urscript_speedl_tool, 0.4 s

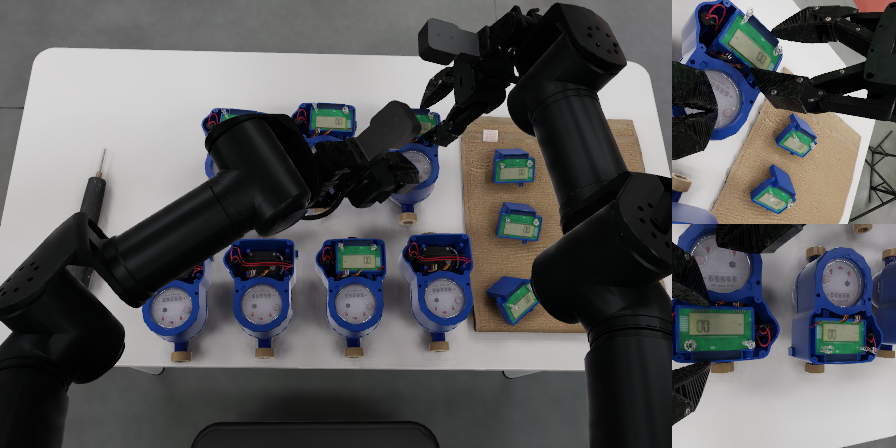R 173 842 471, -40 92 1, 2 -1 100, 52. L 146 842 380, 62 71 35, 49 0 -87, 0. Camera 958, 3 94 33, 100 -3 0

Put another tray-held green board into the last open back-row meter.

speedl(in_tool([0.000, 0.001, -0.001, 0.00, 0.00, 0.00]), a=5) # right
rq_move(143) # right
speedl(in_tool([0.003, 0.001, -0.001, 0.00, 0.01, 0.01]), a=5) # left
rq_move(255) # left
